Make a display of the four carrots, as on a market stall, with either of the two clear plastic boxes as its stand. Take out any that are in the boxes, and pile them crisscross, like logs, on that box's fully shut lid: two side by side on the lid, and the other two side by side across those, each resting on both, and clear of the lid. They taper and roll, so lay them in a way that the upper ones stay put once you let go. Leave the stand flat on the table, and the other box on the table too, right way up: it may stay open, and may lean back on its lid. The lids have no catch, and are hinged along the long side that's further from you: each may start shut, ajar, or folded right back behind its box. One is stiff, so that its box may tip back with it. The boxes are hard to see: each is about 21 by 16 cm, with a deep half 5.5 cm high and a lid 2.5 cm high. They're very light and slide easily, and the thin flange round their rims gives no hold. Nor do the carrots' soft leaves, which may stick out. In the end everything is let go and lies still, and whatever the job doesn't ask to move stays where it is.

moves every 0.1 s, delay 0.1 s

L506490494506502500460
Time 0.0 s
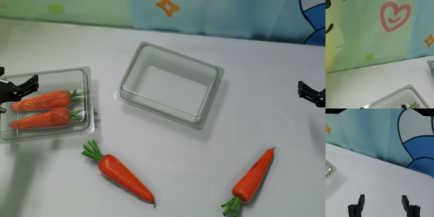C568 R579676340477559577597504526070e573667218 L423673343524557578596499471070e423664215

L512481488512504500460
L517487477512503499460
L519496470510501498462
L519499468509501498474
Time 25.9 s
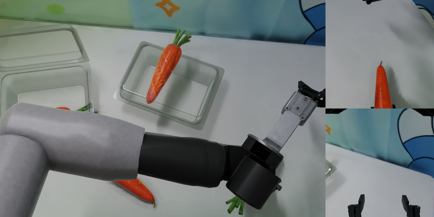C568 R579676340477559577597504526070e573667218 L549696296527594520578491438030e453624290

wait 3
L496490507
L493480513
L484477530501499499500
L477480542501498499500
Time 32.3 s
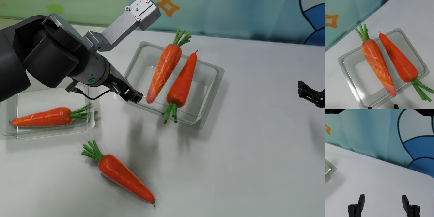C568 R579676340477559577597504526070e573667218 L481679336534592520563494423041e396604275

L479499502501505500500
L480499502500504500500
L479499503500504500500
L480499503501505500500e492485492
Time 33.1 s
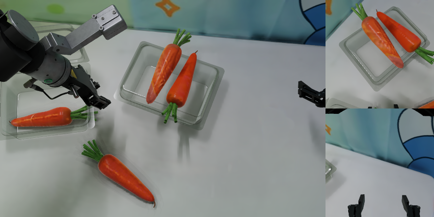C568 R579676340477559577597504526070e573667218 L463682335536593512547493412041e389596268

L471501502500506501500
L470501502500506501500
L471501502499506502500
L470500503500506502500
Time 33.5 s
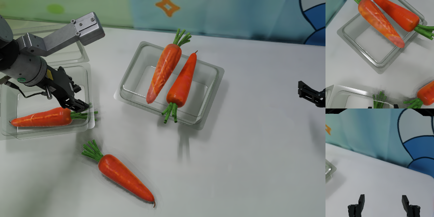C568 R579676340477559577597504526070e573667218 L452684333535593505537491408041e387593266

L460502502499510503500
L448505500498513504500
L443505502498513506500e497502495
L445505502498512507500e498503498
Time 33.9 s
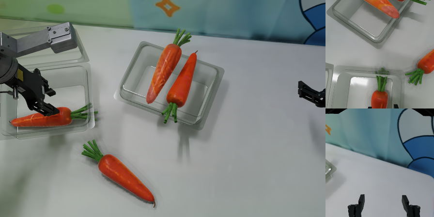C568 R579676340477559577597504526070e573667218 L433687332529596496519490402041e386592265

L461508500499509504500
L472510499499506503500
L486506498499502502500
L495502500
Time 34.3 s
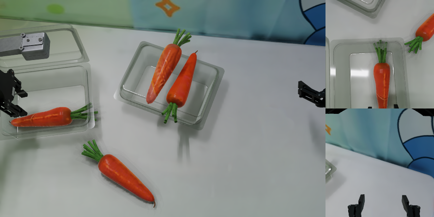C568 R579676340477559577597504526070e573667218 L421690332524597492510489401041e386593264

hold
hold
L501510499500501503500
L501520498500501506500
L504525495500501505500
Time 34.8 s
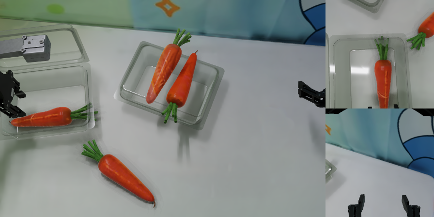C568 R579676340477559577597504526070e573667218 L420692332521597493510490401041e386594265

L505525495
L505522496
L504519497
L503516498
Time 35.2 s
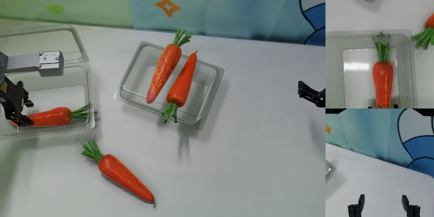C568 R579676340477559577597504526070e573667218 L422702331518598493510491401041e388597268

L503514498
L503514499
L503514499
L502508499499500500494
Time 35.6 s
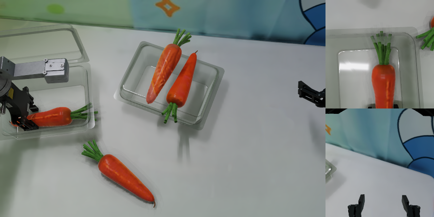C568 R579676340477559577597504526070e573667218 L423708331518598492510491401041e390599269

L501503499499500500494
L501500500500500500488
L500500499500500500488
L500500500500500500488
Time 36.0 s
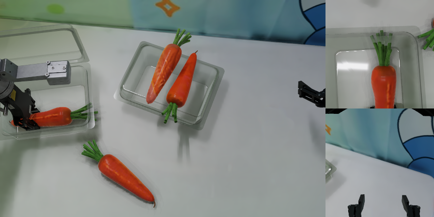C568 R579676340477559577597504526070e573667218 L423709330518598492510490401027e390600270

L500500500500500500488
L500500500500500500488
L500500500500500500494
L500499500500500500494
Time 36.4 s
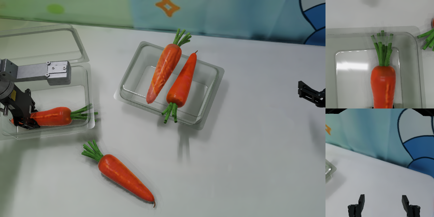C568 R579676340477559577597504526070e573667218 L423709330518598492510490401025e390599270

L500491500500500500494
L500483500500500500504
L500474503
L500470504
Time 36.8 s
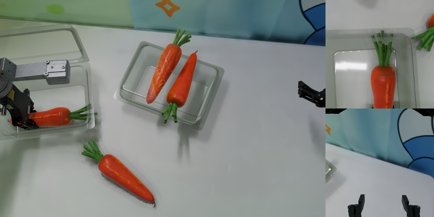C568 R579676340477559577597504526070e573667218 L423704329517598490510489401025e389598269

L500474505
L500479505
L500487504
L500493504
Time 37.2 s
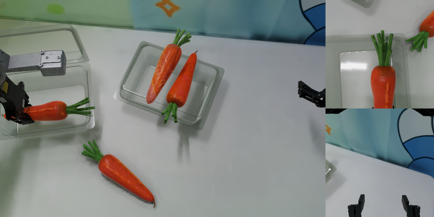C568 R579676340477559577597504526070e573667218 L423698329518598491510489401025e388595267

L500496503
L500496503
L500497502
L500498501
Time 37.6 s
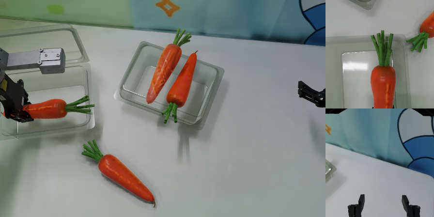C568 R579676340477559577597504526070e573667218 L423696330518598491510490401025e387594267

hold
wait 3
L509491502
L517482504
L534476509503506502500
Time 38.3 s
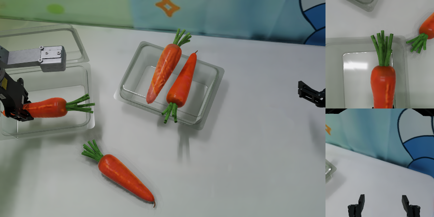C568 R579676340477559577597504526070e573667218 L426693331517598491511489401025e389593268

L544476511504511505500
L551477512504513506500
L551478513504512506500
L551479514505511506500
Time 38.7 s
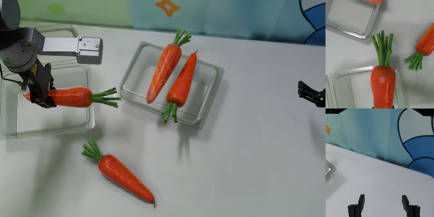C568 R579676340477559577597504526070e573667218 L441685335509599494498494400025e395589274

L551480515505511506500
L551482515505511505500
L550482517505511504500
L549482518505510504500
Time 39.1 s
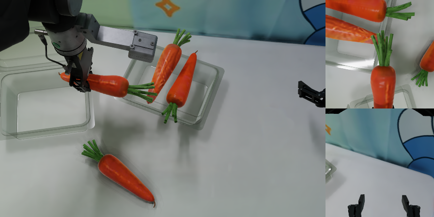C568 R579676340477559577597504526070e573667218 L464676342500600501482501402025e410583285

L550482520505509504500e547485518
L550484520505509503500e550486516
L549484522506510504500
L547487522505509503500
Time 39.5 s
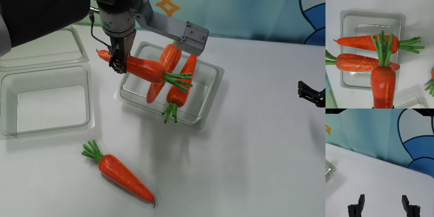C568 R579676340477559577597504526070e573667218 L484669350496600508469506405025e428580291

L546489522505509502500
L535497517503506501500
L525506510501504500500
L512509504
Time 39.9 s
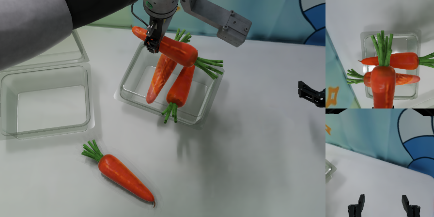C568 R579676340477559577597504526070e573667218 L497666357495599514460511409025e441579294

L505506500
L502505499
L501505499
L501505498
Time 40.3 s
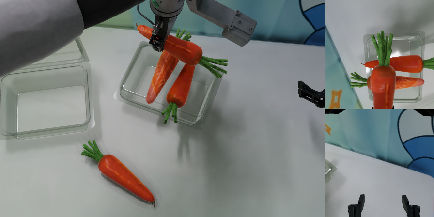C568 R579676340477559577597504526070e573667218 L499666358495599514460511409025e444580294

L501504498e503498500
L501503499
hold
L500497502
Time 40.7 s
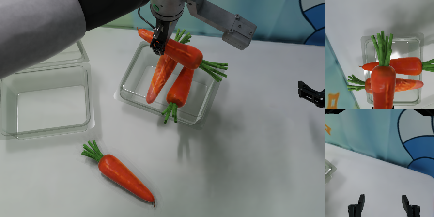C568 R579676340477559577597504526070e573667218 L499668357495599513459510409025e445581294

L501498501
hold
hold
hold
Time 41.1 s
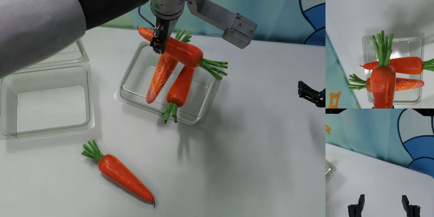C568 R579676340477559577597504526070e573667218 L499668358495599514459510409025e445580294

hold
L499508501500498500500
L499515502500496500500
L499516499499497500500
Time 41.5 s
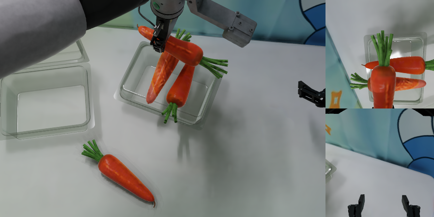C568 R579676340477559577597504526070e573667218 L499668359495599515461512409025e445581294

L499516497
L499515498499499500500
L499513497
L500512497
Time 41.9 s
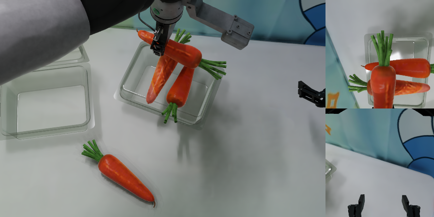C568 R579676340477559577597504526070e573667218 L499672359495599514463512408025e446583295

L500512498
L499513497
L499512497
L499512497
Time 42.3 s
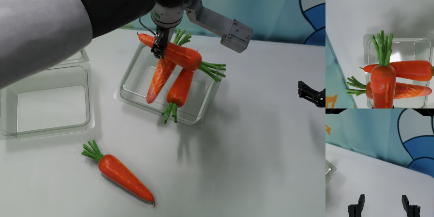C568 R579676340477559577597504526070e573667218 L499675359495599514463512408025e446585295

L499513497
L499510497
L499507497499499500520
L500505498499499500520
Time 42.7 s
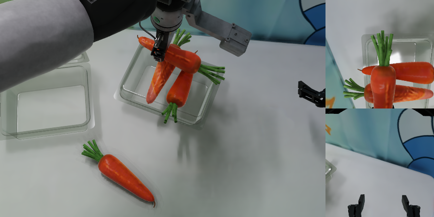C568 R579676340477559577597504526070e573667218 L499677359495599514463512408030e446586295

L500505497499500500513
L500505497
L500505496
L500503498
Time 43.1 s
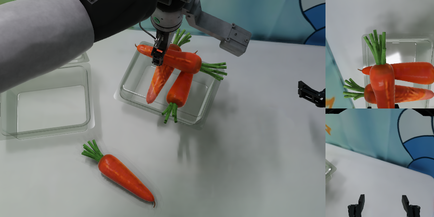C568 R579676340477559577597504526070e573667218 L499678359495599514463511408043e446586295

L500502499
hold
hold
hold
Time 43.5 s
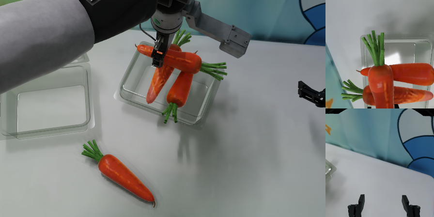C568 R579676340477559577597504526070e573667218 L499679358495599514463511408043e446586295

hold
L500489499
L500479498
L499470494500501499520
L497468488498502498520
L489483471494504496513
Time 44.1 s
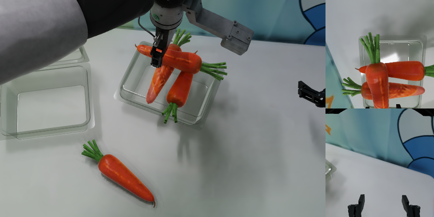C568 R579676340477559577597504526070e573667218 L498672355496599511463509408055e443583295

L483499458490506495500
L478510451489507495500
L477512452490507494500
L476513453491506494500
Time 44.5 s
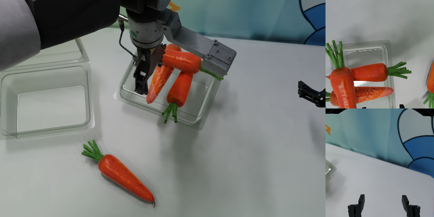C568 R579676340477559577597504526070e573667218 L492673338503600497455499411063e429580292

L475515452492505495500e464497487
L475517450491506495500e466498485
L473515452492506495500
L475515456492505494500
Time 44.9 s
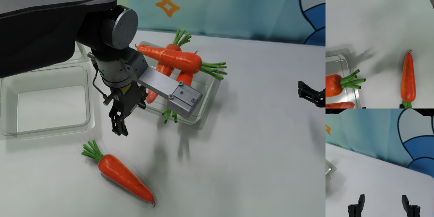C568 R579676340477559577597504526070e573667218 L481681315511598482446491416063e413581286

L476517455492506494500
L484519466493504496500
L491519475494503497500
L497512488498501498500
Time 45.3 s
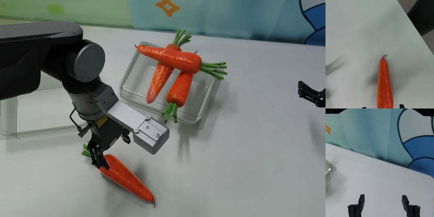C568 R579676340477559577597504526070e573667218 L475688302516595472439487421063e404584282

L498505495
hold
hold
hold
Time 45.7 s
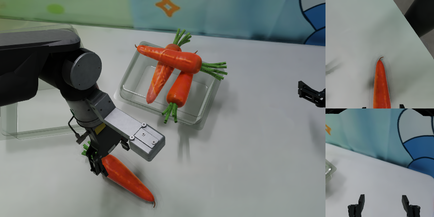C568 R579676340477559577597504526070e573667218 L474689300516595472440487421063e403586281

L503510497
L506520495
L506525491
L504526491
L503522492
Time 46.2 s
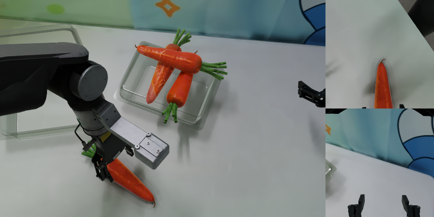C568 R579676340477559577597504526070e573667218 L476696299517595473440488421063e405589283

L503519493
L503516495e502515502
L502515495e502516502
L503513495
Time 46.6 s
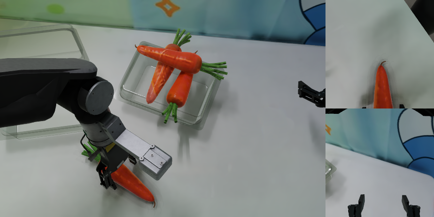C568 R579676340477559577597504526070e573667218 L477704296516595472440487421063e406594284

L503513497
L502508498499500500494
L500503499499500500494
L500501499499500500488
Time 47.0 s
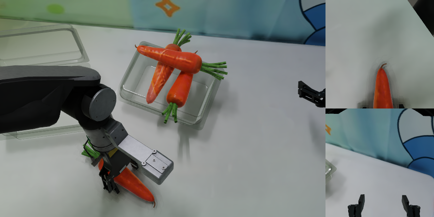C568 R579676340477559577597504526070e573667218 L478707295517595472440487421058e407597285

L501500499499500500488
L501500499500500500488
L501500499500500500488
L501500499500500500488
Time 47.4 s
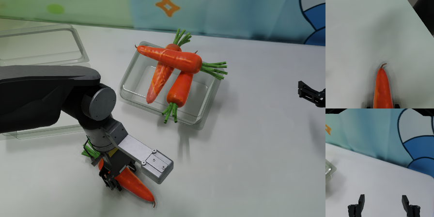C568 R579676340477559577597504526070e573667218 L478708295517594471440487421044e407597285

L500500500500500500488
L500500500500500500488
L500500500500500500488
L500500500500500500488
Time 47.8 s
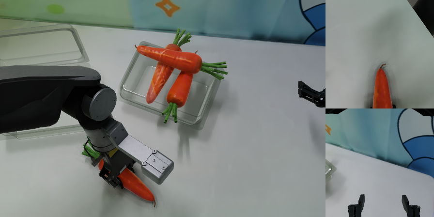C568 R579676340477559577597504526070e573667218 L478708295517594471440487421032e407597285

L500500500500500500494
L500500500500500500494
L500492500500500500494
L500483500500500500504
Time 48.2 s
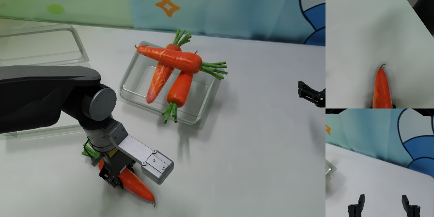C568 R579676340477559577597504526070e573667218 L478707295516594471440486421032e407597285

L500475503
L501471506
L500475505
L500480505e493493495
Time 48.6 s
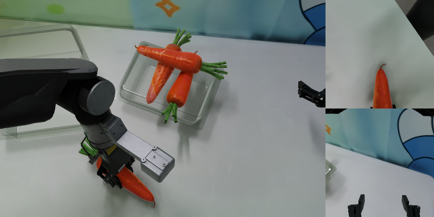C568 R579676340477559577597504526070e573667218 L478698294516594470440486421032e405593283

L500488504
L501494504
L500497503
L499497503
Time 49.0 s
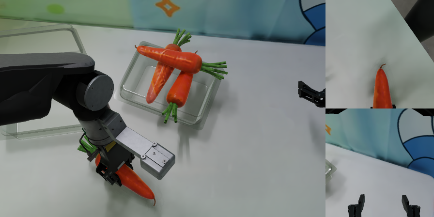C568 R579676340477559577597504526070e573667218 L478696294517594471440486421032e404592283

L499497504
L499497504
L500498503
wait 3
L503491506
L507482512
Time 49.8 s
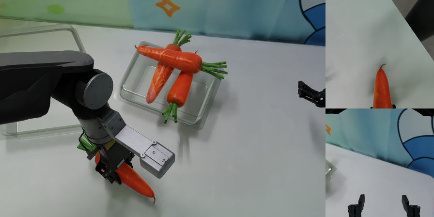C568 R579676340477559577597504526070e573667218 L478695295516594471440486421032e404591283

L517477526501497497500
L523476536500493495500
L525477541500491494500
L526479542501491494500
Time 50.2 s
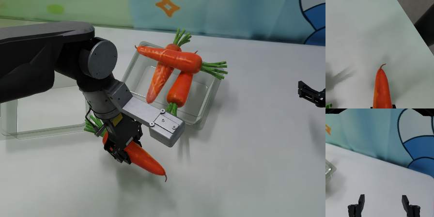C568 R579676340477559577597504526070e573667218 L486684308524593473446489416032e408589285

L526480541501492494500
L526481540501492493500
L525482539501492493500
L525482538501493493500
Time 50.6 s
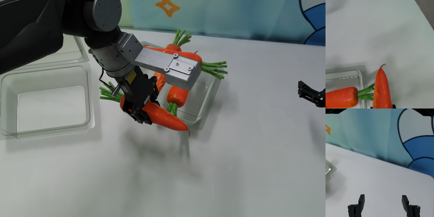C568 R579676340477559577597504526070e573667218 L496675326536591479456496410032e414589288

L525482536501494494500
L523483535501494494500
L518492526501495495500
L513501518500496496500
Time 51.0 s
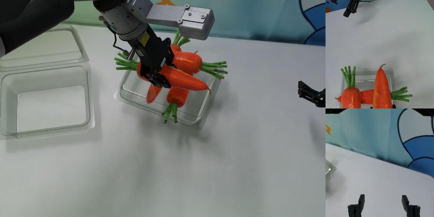C568 R579676340477559577597504526070e573667218 L503668339544589484463502407032e420590291

L508505507
L504504500
L502504497
L502504497
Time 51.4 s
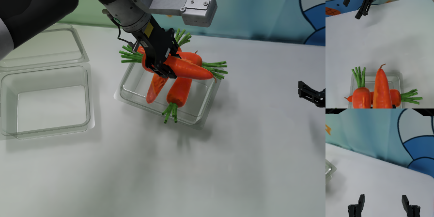C568 R579676340477559577597504526070e573667218 L505667343546588486465503406032e422591292

L502504497
L502504497
L502503498
L501501499
hold
